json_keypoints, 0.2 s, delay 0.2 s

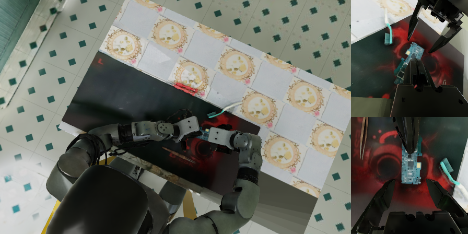R 266 -165 19, -11 42 -90, 97 22 -1, 65. L 247 -102 29, 34 -76 -55, -76 -57 30, 0. Camera 195 -27 840, 8 4 -100, 47 -88 0
{"right": {"points": [278.5, -215.0, 127.7, 224.0, -174.7, 19.9, 307.1, -155.7, 18.7]}, "left": {"points": [205.6, -11.1, 95.3, 239.4, -107.9, 32.0, 254.6, -96.5, 26.0]}}

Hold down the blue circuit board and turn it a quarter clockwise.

{"right": {"points": [277.7, -213.6, 119.6, 223.0, -173.6, 12.1, 304.2, -154.5, 10.3]}, "left": {"points": [206.6, -10.8, 81.4, 240.0, -107.3, 17.5, 255.3, -95.9, 11.5]}}
